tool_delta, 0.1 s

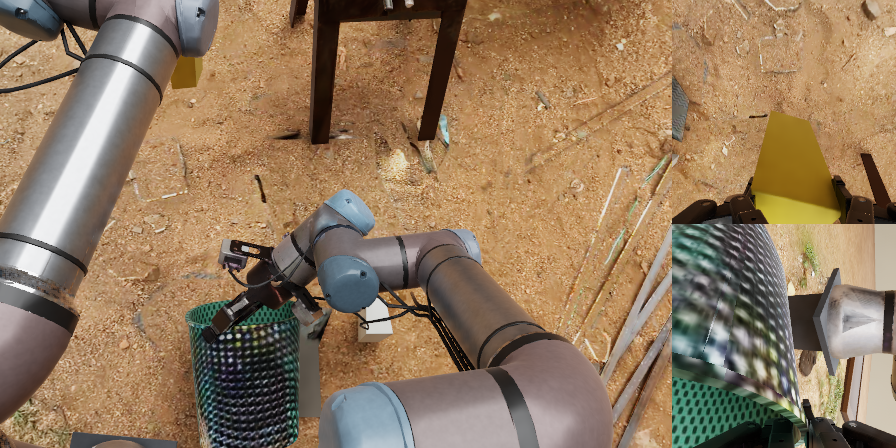R -117 1034 110, -69 49 -52, -36 -87 -35, 11. L -166 803 526, 26 96 7, -19 -2 98, 60. Camera 1307, 8 96 27, 100 -8 0

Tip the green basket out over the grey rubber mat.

R523491506494503508489 L500500500500500500460
